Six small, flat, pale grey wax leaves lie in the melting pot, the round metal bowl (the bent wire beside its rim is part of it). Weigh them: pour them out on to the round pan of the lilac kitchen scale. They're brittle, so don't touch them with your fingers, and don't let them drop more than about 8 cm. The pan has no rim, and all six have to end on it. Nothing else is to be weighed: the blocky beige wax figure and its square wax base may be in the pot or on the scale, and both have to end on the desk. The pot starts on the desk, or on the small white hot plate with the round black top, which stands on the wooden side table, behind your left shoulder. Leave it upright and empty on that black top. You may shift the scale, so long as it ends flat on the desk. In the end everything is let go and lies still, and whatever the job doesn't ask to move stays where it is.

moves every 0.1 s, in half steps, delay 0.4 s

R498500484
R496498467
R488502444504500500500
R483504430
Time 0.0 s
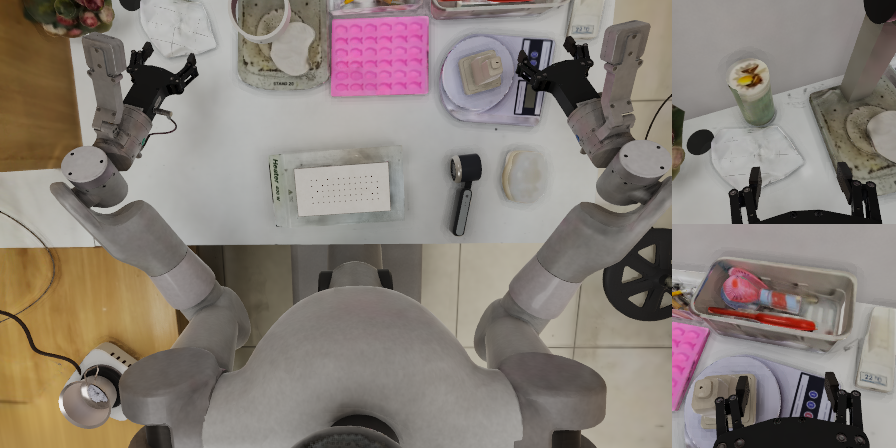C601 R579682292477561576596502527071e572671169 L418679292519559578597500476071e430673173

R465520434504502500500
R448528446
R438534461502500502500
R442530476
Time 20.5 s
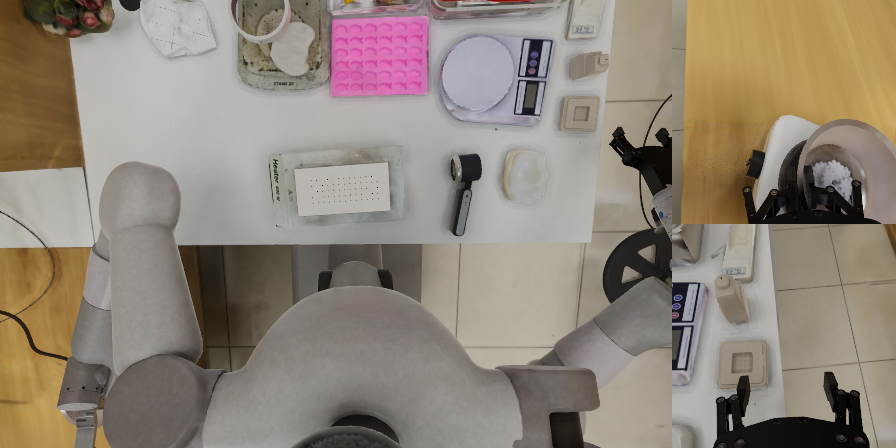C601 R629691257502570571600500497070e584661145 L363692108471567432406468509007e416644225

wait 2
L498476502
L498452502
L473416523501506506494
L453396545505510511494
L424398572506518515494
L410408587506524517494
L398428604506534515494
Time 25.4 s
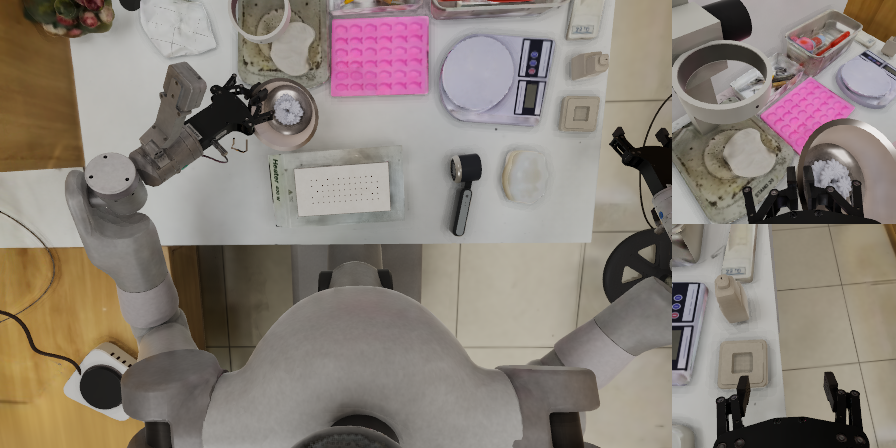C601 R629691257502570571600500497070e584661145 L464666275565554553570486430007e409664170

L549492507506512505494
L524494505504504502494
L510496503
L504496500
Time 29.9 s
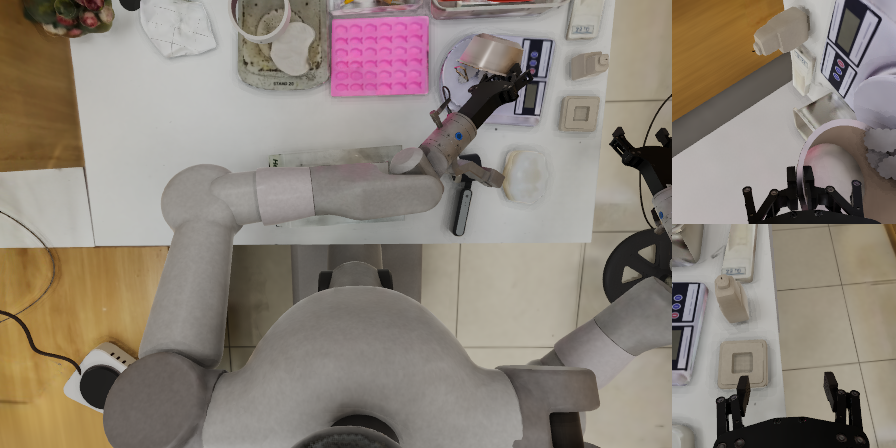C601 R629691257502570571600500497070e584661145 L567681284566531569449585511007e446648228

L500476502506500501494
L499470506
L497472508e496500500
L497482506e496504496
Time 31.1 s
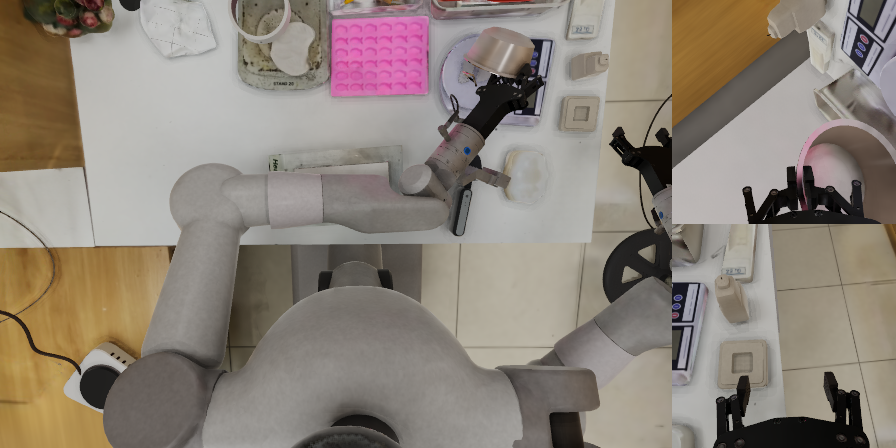C601 R629691257502570571600500497070e584661145 L568675283563521575447582522007e449648228

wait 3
L484488500492498495494
L470476501485496490494
L437454501472492479494
L415438501461490470494
L381432503448484458494
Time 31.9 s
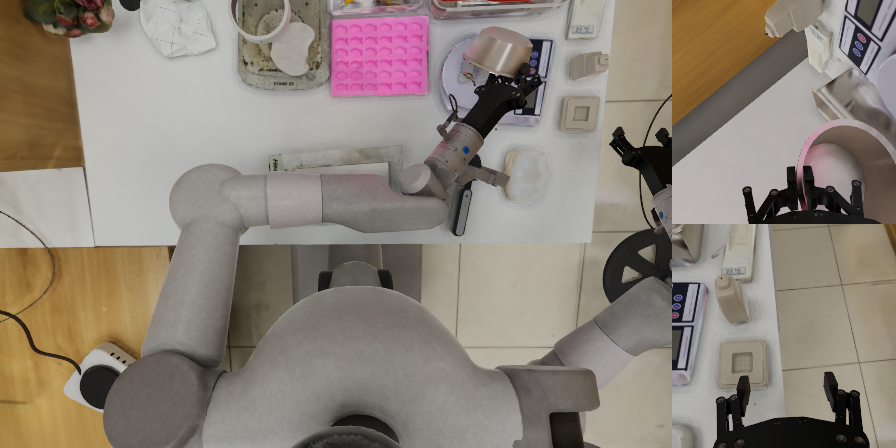C601 R629691257502570571600500497070e584661145 L567675283562522575447582521007e447649228

L361432499439482451494
L351446498437480449494
L352456496437478447494e400532401
L354472494439478449494e416530388
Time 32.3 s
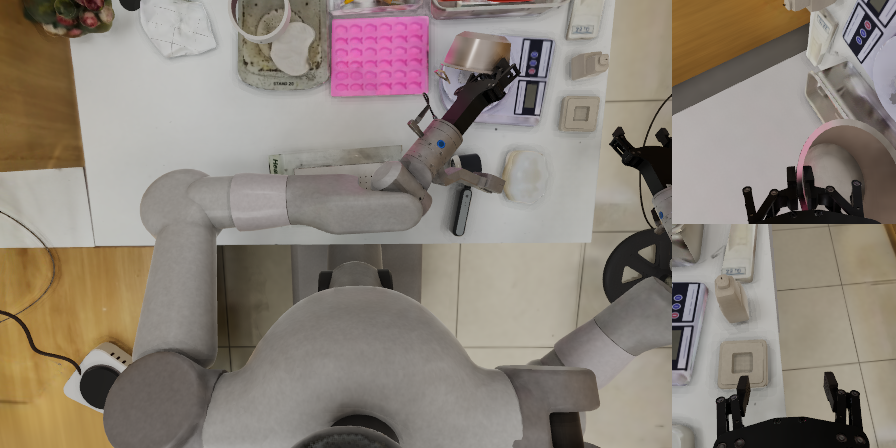C601 R629691257502570571600500497070e584661145 L553666283562529573461592496007e434650226

L354482492439478451494
L352494488440476455494
L349500486444474456494
L349510482446470460494
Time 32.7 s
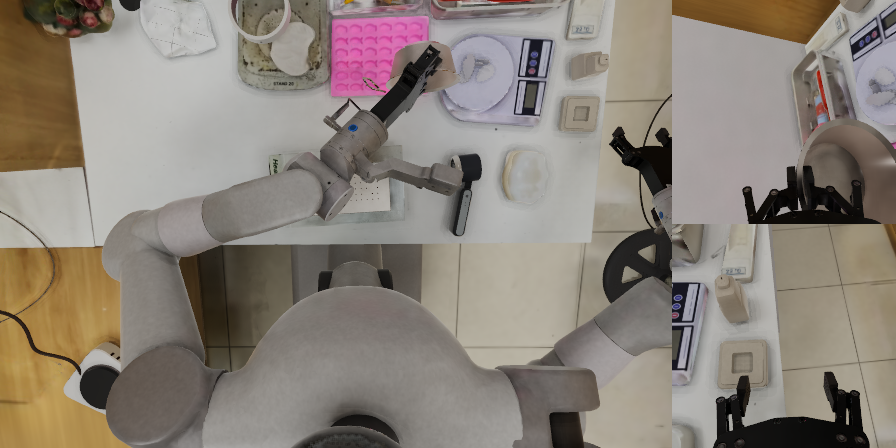C601 R629691257502570571600500497070e584661145 L525656282565538565499587450007e412654210

L347514479448468462494
L350518470452468465494e489498382
L349522465453466469494e502498386
L350524456457462469494
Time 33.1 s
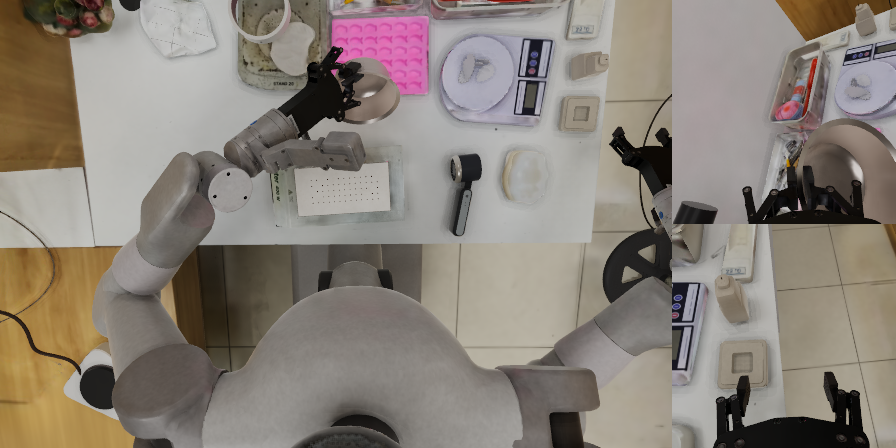C601 R629691257502570571600500497070e584661145 L495655279569543559535552422007e400656187

L346524451461458470494
L348528439465456472494
L346528435470452477494
L349528425476450479494
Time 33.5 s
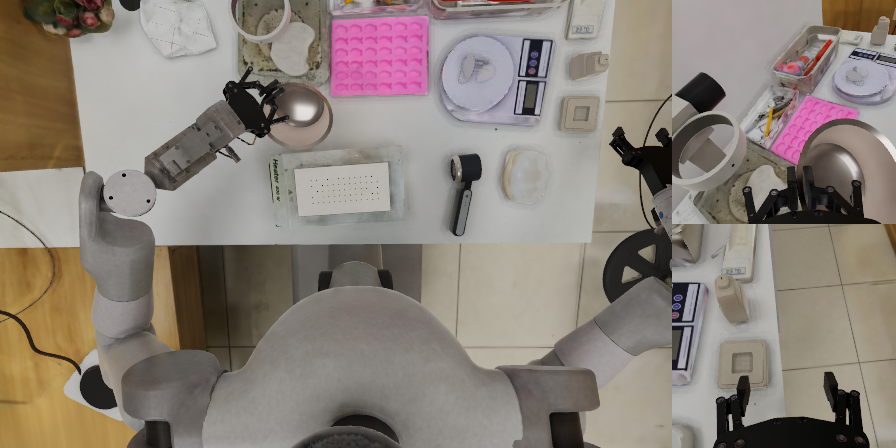C601 R629691257502570571600500497070e584661145 L465658273566546559561512422007e398655164

L354526422482448482494
L356526416485446486494
L356524414487446489494
L359520412491448491494
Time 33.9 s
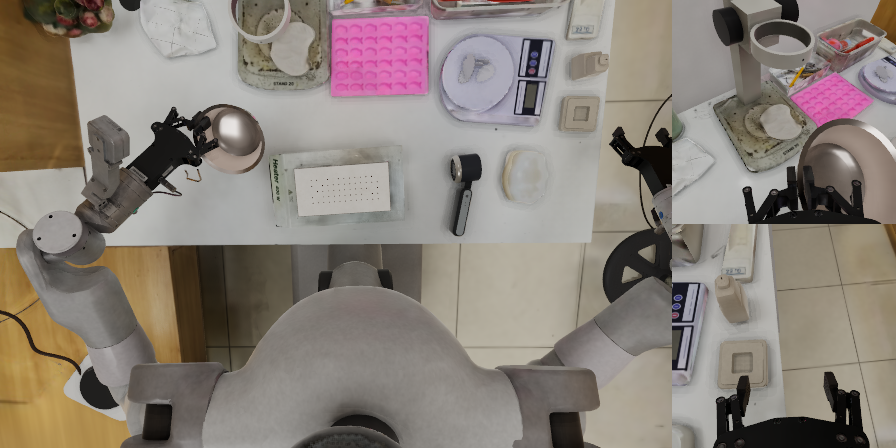C601 R629691257502570571600500497070e584661145 L434663261554550568582483446007e405654142

L359518412493448493494
L359518412494448497494
L357516412496448500494
L359512412498448500494
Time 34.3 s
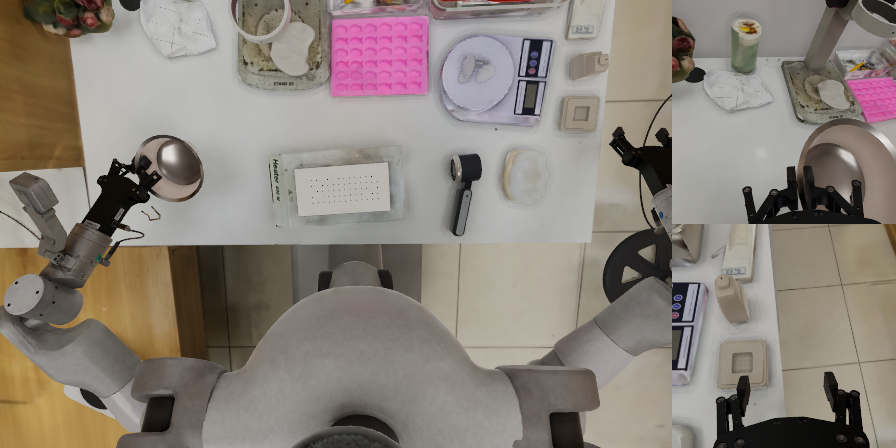C601 R629691257502570571600500497070e584661145 L404668245531553579594472482007e420651126

L359510412500448502494
L358504416502446502494
L358502416502446502494
L358496416506442505494
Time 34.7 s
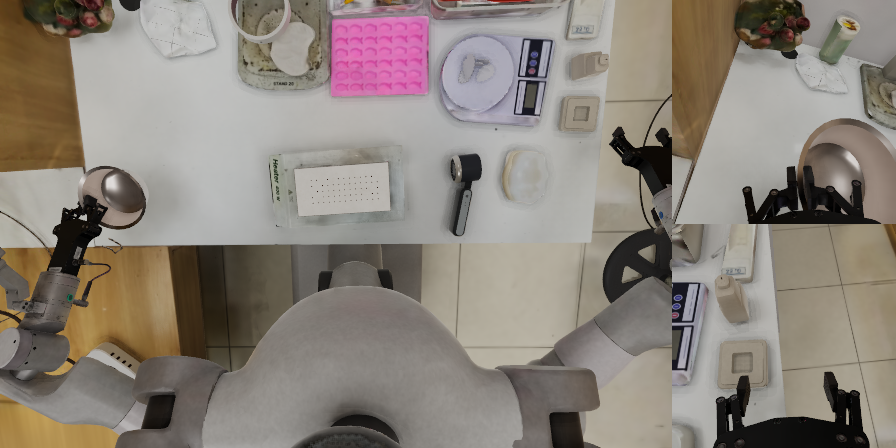C601 R629691257502570571600500497070e584661145 L374672227501556583594471518007e431651122

L358492416506440505494
L362486417510432505494e494550570
L362476417513428509494
L382468419517422508494
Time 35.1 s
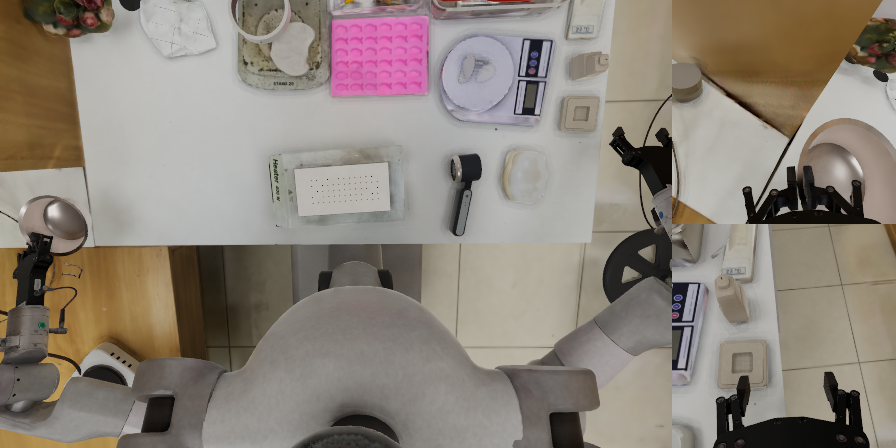C601 R629691257502570571600500497070e584661145 L344673209468556576580474553007e434655126

L396462418519418508494
L434456420519418506494
L465456416520418504494
L510460409522418500494
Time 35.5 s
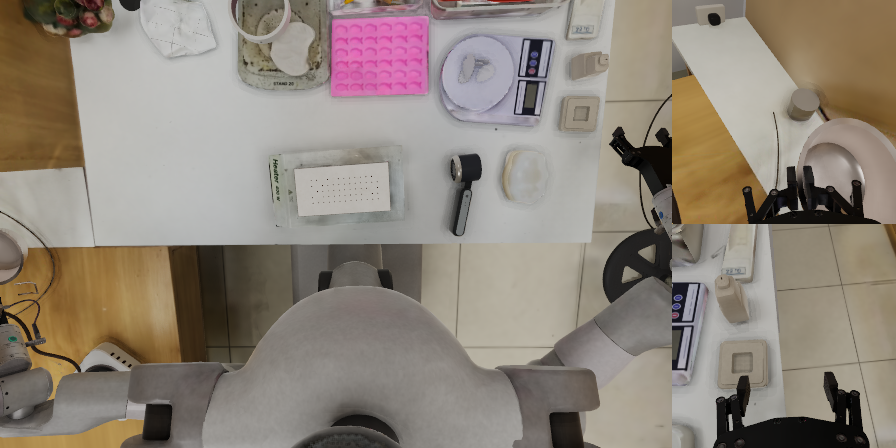C601 R629691257502570571600500497070e584661145 L316671189431551552545474586007e433665142

L541464404525420497494e493482656
L564476410523428494494e498472629
L573486417521436494494
L567492435517450496494
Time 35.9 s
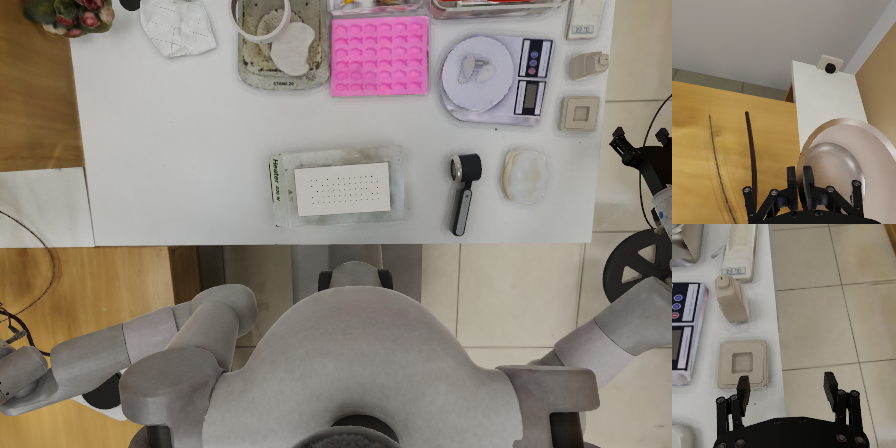C601 R629691257502570571600500497070e584661145 L304665168412546506488466593007e430672174

L560498448515460496494
L542500466508474497494
L527498477506484501494
L511496491504492502494
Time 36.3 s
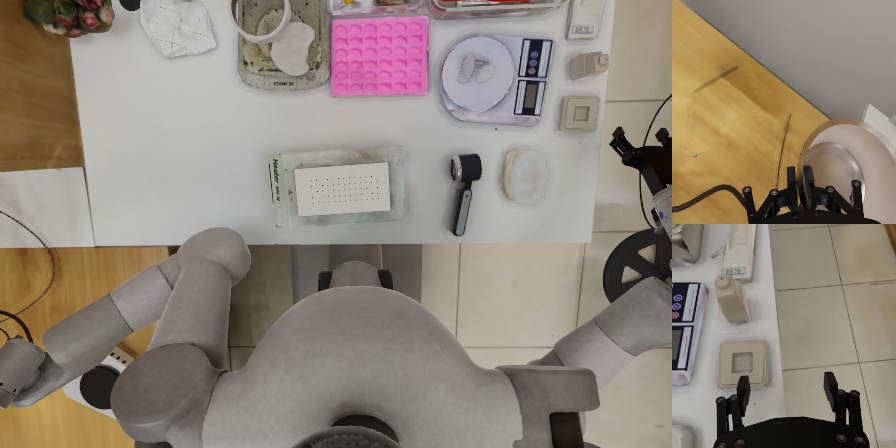C601 R629691257502570571600500497070e584661145 L317662148421552469444457571007e430668199

L504498498
hold
hold
hold
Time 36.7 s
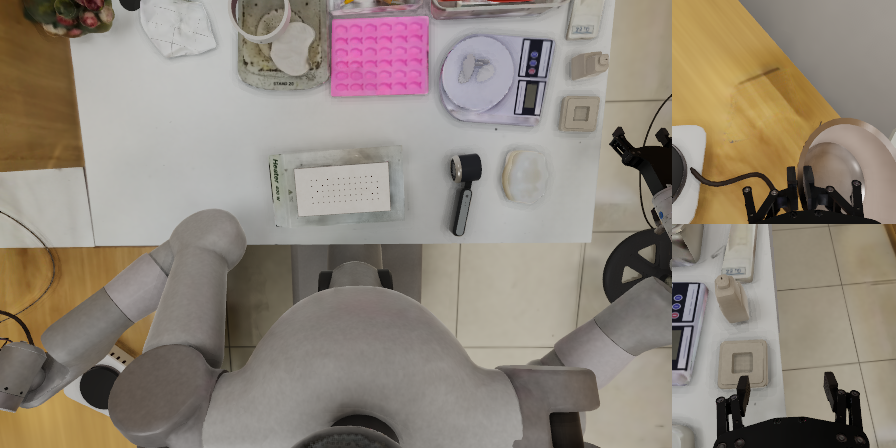C601 R629691257502570571600500497070e584661145 L325662141428556458432455558007e429664206

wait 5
L513502489502492498494
L527504477502484496494
L551510455505472494494
L569516439507462493494
L591530425507450489494
L601540418507444489494
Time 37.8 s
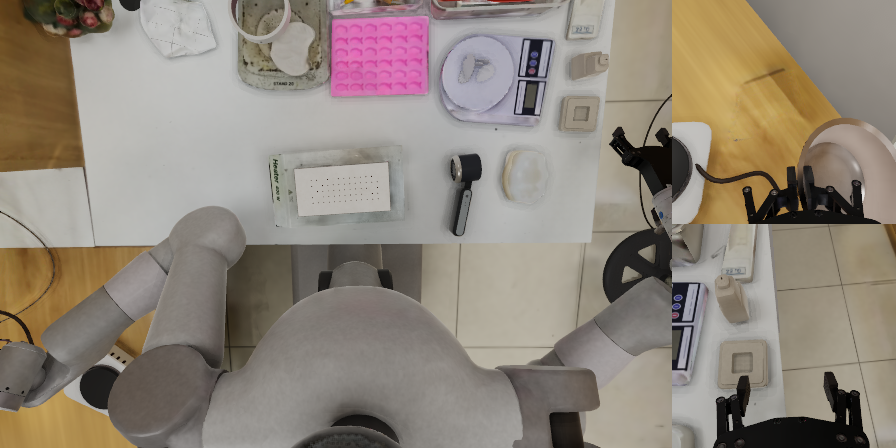C601 R629691257502570571600500497070e584661145 L327662140430557456429455554007e429663208

L601552422507448487494
L594562428505454487494
L573566444505464489494
L557568458503472488494e487488509
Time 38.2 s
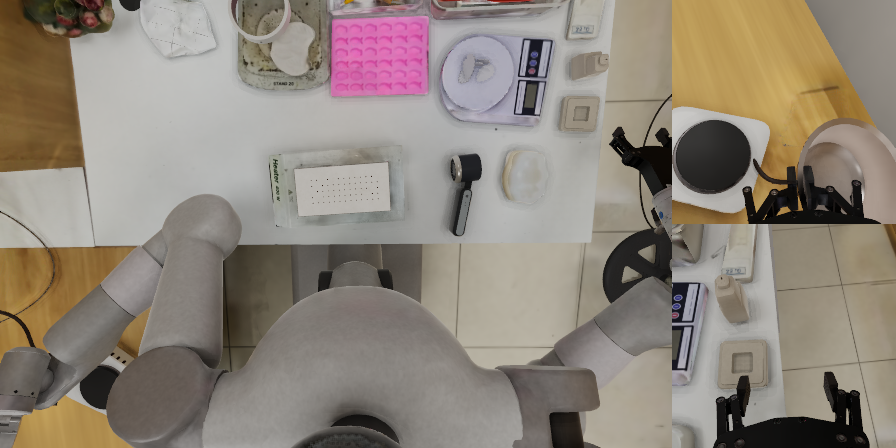C601 R629691257502570571600500497070e584661145 L343667127450562440414458528007e429660213

L535560474503484492494e491490509
L519556488502492496494
L509542493
L502534498
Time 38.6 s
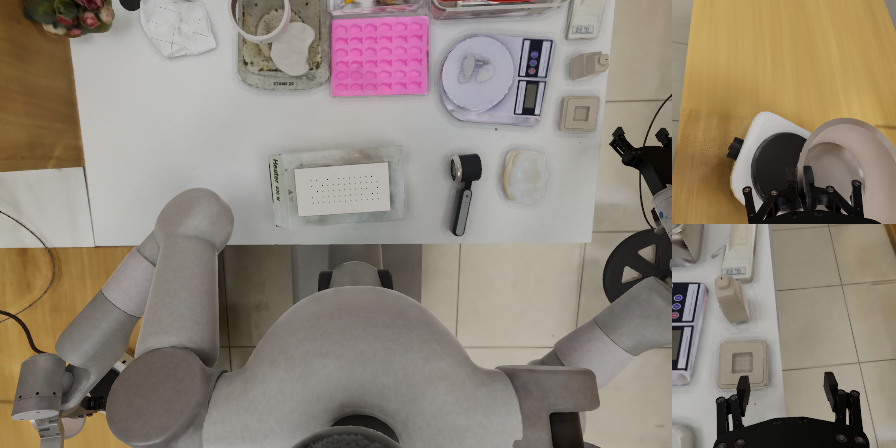C601 R629691257502570571600500497070e584661145 L360679113475568431406465499007e428659215

L500524498
L500520500
L500512500
L500504498
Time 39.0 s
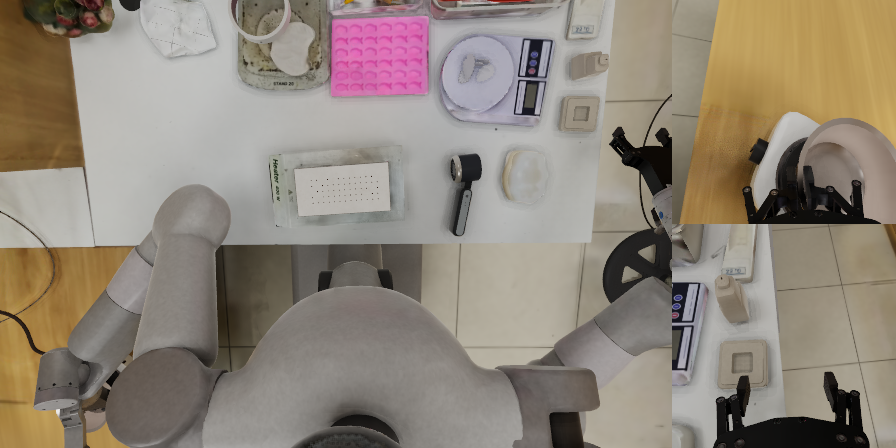C601 R629691257502570571600500497070e584661145 L364688111481569430406467493007e428658216

hold
hold
L498500498500500500524
L498500498500500500524
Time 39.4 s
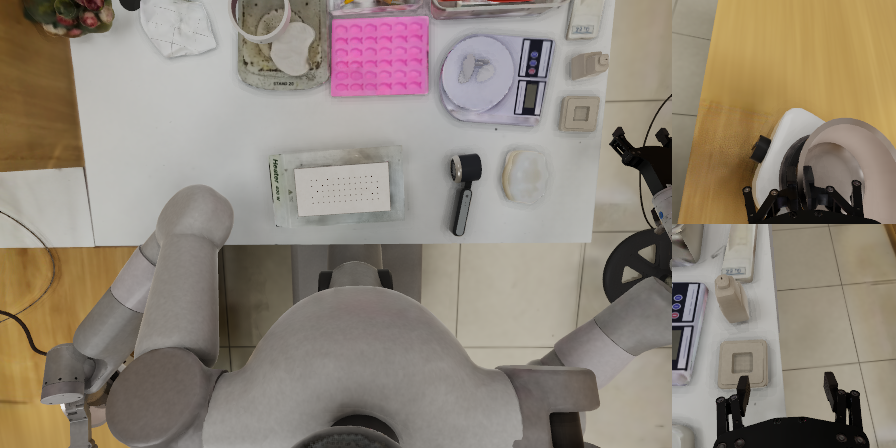C601 R629691257502570571600500497070e584661145 L364691111481569430406467493007e429658215

L500500500500500500519
L500502500500500500505
hold
hold
hold
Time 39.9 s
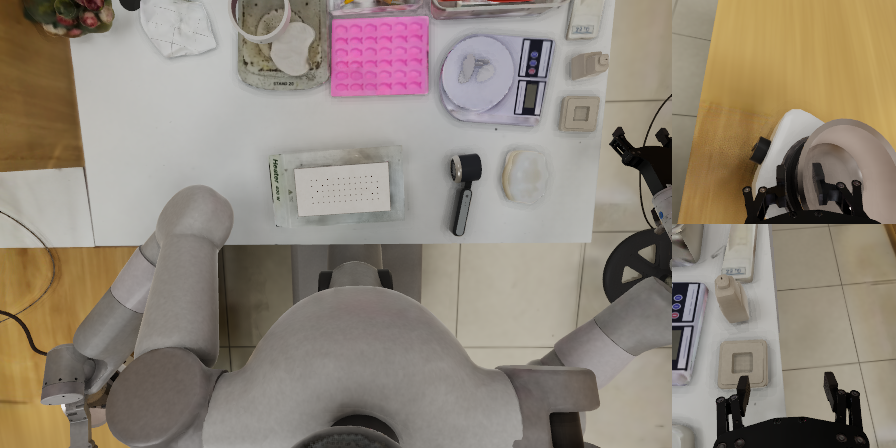C601 R629691257502570571600500497070e584661145 L364691111481569430406467493027e429658215

L505484509
L510466515
L516450524500500498515
L519442528500500498515
L515446528500500500527
L513452526500500502519e499470532
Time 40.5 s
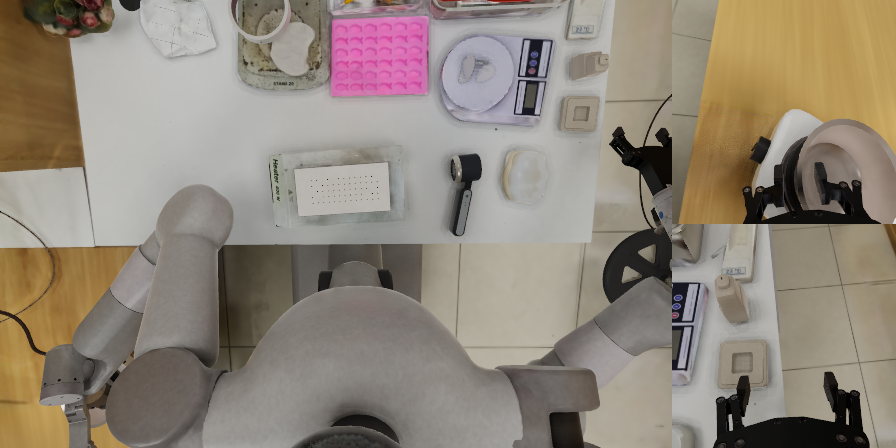C601 R629691257502570571600500497070e584661145 L364689112481569430406467493029e429658216

L512464519500500500521e495470532
L508472517502500502512
L505484509502500502507
L504494504
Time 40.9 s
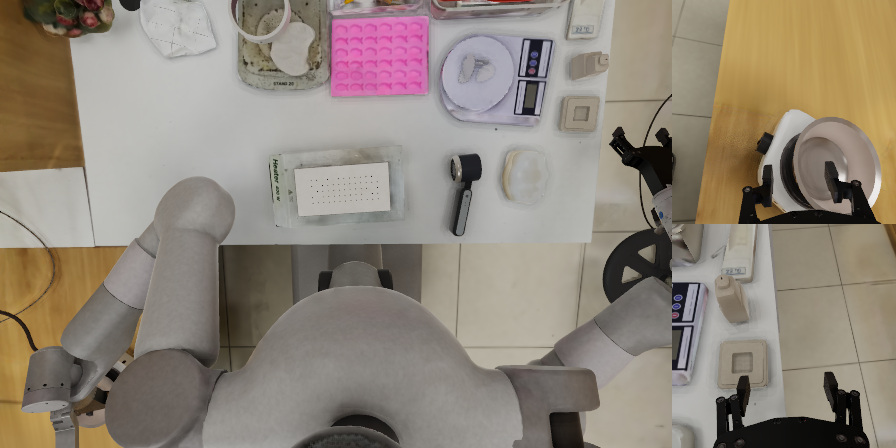C601 R629691257502570571600500497070e584661145 L368678116482569430406468493053e429655220

hold
hold
hold
hold
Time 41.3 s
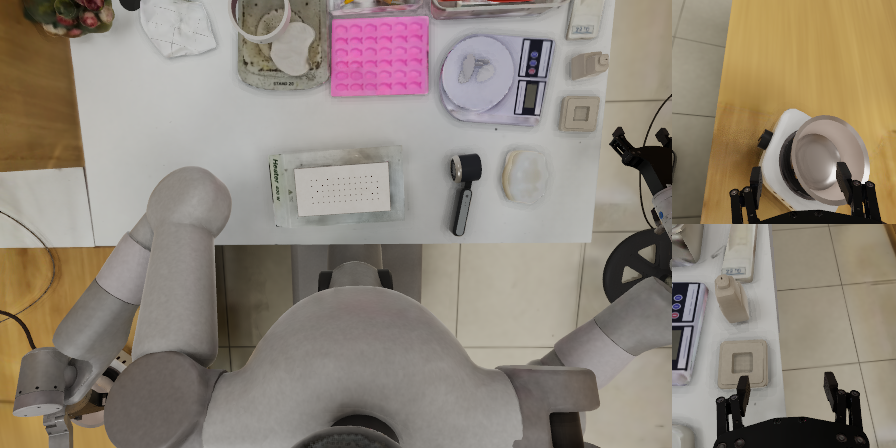C601 R629691257502570571600500497070e584661145 L369674119481569430406467493069e429651224

hold
hold
hold
hold
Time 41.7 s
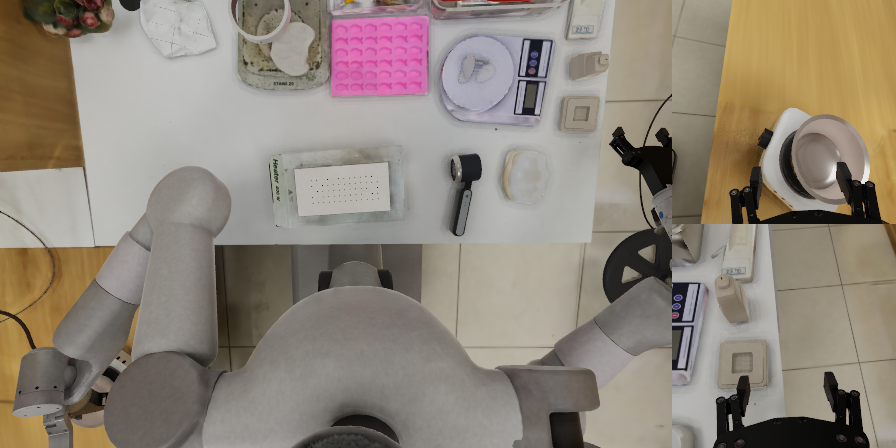C601 R629691257502570571600500497070e584661145 L369674119481569430406467493069e429651224

hold
hold
hold
hold
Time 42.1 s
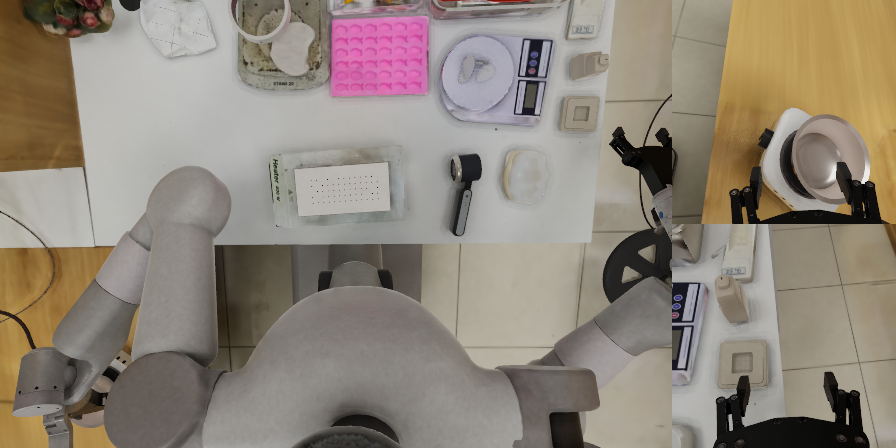C601 R629691257502570571600500497070e584661145 L369674119481569430406467493069e429651224

hold
